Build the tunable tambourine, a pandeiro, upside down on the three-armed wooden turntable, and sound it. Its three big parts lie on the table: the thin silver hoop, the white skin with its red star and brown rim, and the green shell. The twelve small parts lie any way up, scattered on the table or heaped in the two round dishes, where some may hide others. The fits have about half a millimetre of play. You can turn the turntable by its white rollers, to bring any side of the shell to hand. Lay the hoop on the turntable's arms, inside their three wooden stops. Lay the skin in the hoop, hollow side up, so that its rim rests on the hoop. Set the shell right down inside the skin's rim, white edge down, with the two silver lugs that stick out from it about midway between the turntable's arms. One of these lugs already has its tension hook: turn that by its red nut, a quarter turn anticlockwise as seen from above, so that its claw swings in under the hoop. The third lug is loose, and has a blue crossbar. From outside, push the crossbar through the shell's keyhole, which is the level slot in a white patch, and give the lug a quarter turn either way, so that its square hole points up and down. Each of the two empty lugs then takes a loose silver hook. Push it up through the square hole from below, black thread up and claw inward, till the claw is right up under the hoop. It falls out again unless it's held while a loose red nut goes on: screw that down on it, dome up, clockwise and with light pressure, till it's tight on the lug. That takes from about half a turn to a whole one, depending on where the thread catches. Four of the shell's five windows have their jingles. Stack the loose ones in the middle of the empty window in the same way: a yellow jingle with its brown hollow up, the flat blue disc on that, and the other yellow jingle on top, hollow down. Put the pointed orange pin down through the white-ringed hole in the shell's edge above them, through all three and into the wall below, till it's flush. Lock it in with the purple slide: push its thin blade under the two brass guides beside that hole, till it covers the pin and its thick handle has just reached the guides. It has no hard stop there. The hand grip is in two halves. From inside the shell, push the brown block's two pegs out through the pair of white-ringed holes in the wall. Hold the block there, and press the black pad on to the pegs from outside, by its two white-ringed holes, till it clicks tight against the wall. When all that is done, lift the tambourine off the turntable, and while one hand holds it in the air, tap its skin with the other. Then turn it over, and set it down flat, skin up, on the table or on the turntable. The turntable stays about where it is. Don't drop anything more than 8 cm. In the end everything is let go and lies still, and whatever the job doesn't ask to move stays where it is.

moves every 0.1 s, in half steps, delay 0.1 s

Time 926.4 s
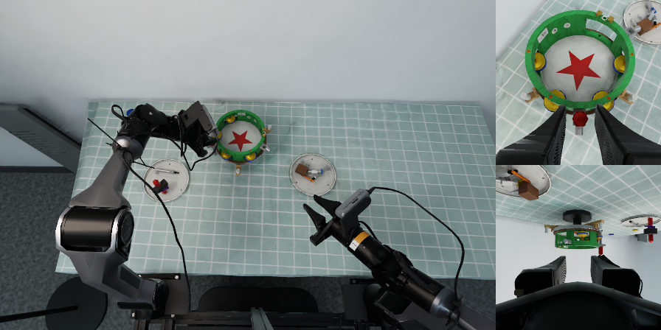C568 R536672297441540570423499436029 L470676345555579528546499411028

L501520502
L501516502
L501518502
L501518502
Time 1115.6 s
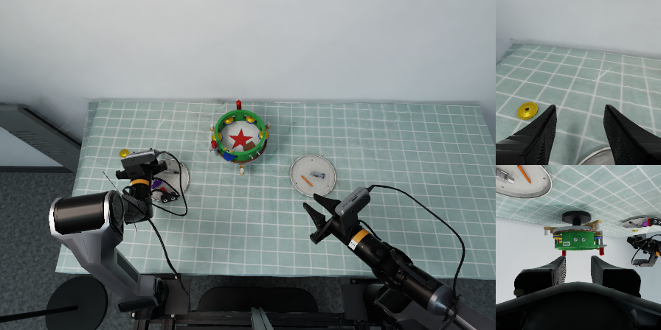C568 R536673298441541570423498436029 L411698344477537590597502524045

L431512524503480496500
L421514527503476496500
L436510521503480496500
L445514517501478497500
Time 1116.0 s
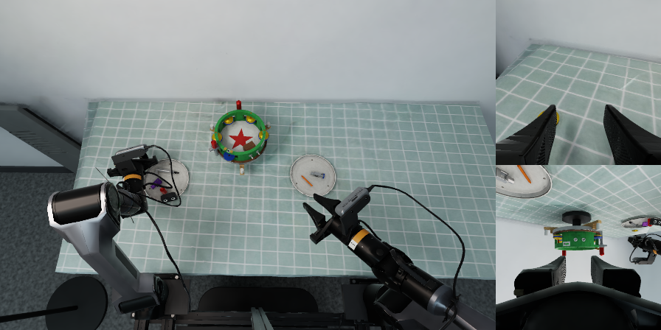C568 R536673298441541570423498436029 L401700348469536588594501533045

L451518515501478497500
L452518517502476499500
L458516514502480499500
L467510511502484499500
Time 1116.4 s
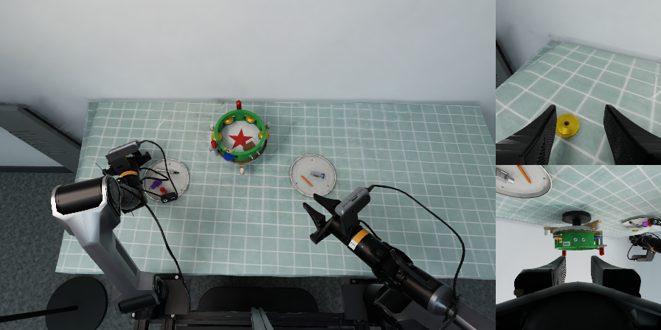C568 R536673298441541570423498436029 L394703349458536583589500545045

L479508512502488499500
L487508510503490501500
L491512509503490501500
L493510508503492501500
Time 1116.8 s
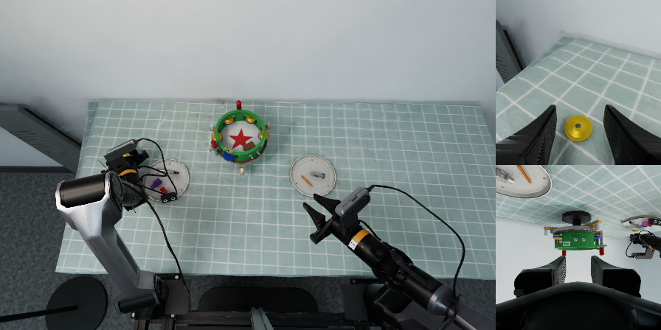C568 R536673298441541570423498436029 L390706350452537580586500551045

L491508509503492501500
L492506511503492501500
L494502510503494501500
L498496508
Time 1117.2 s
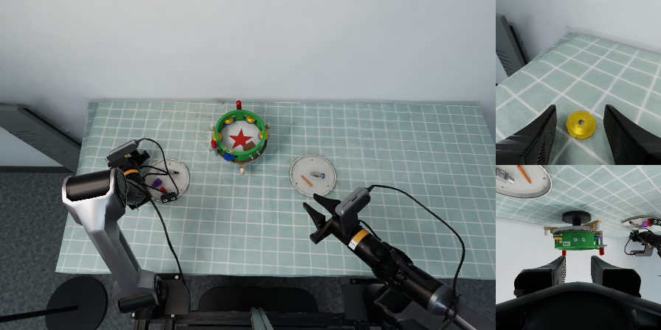C568 R536673298441541570423498436029 L389709350449537578583500555045

L498494508
L499492510
L500492509
L500492509
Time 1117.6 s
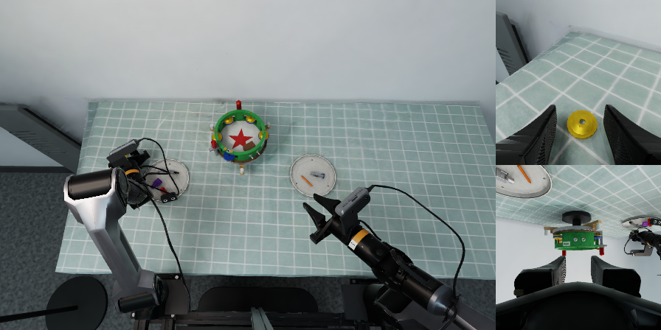C568 R536673298441541570423498436029 L389709350448537577583500556045

L499494507
L498496505
L499498503
hold
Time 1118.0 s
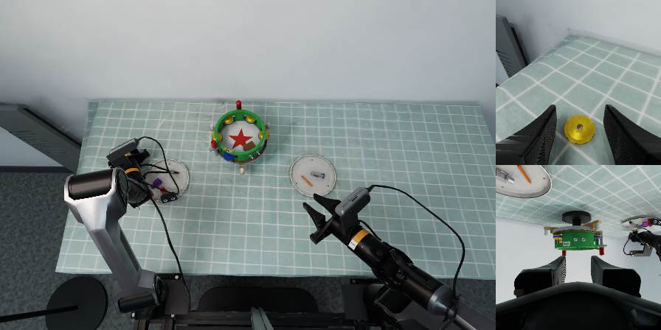C568 R536673298441541570423498436029 L389709351448536578583500556045

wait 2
L500502500500516500500
L497506499500532500500
L500510500500546500500
L505518497497552499500
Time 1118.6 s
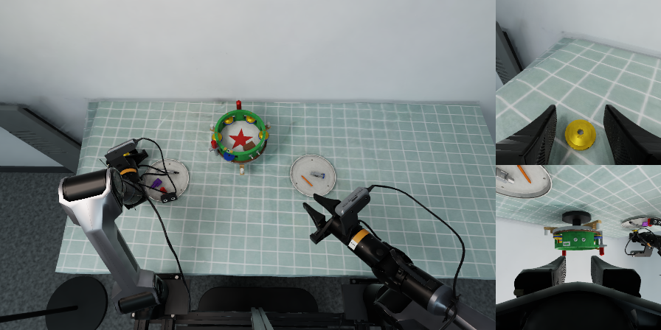C568 R536673298441541570423498436029 L388708352455534582588501548045

L511518496497552499500
L514518497497554499500
L513514499499554498500
L512512500499554498500
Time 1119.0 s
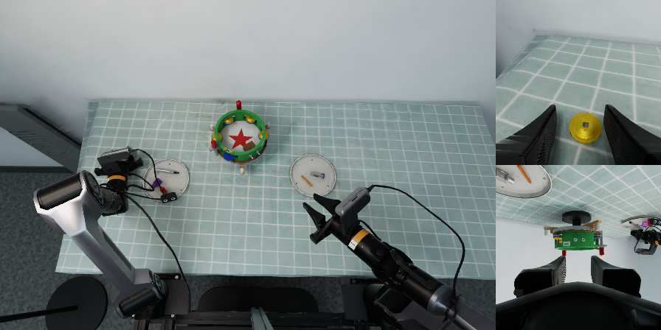C568 R536673298441541570423498436029 L388711352479535591598501522045

L511512499499540498500
L510514497498526497500
L507514496498512497500
L505514497498506497500
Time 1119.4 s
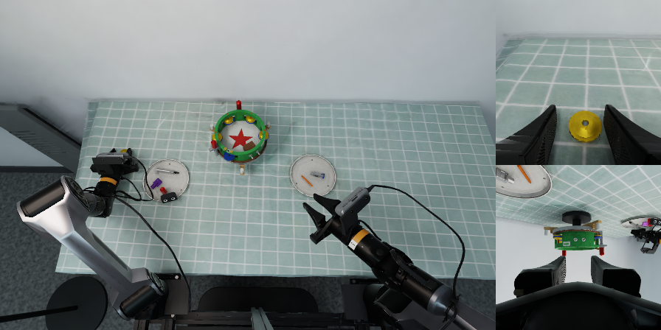C568 R536673298441541570423498436029 L389712352498534594600501502045

L503512496
L501510497
L500512496
L502516495
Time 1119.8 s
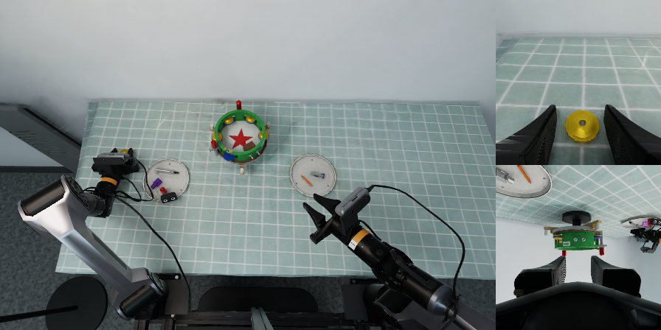C568 R536673298441541570423498436029 L390712353500534594600501500045

L502514495
L500500500500500500500
hold
hold
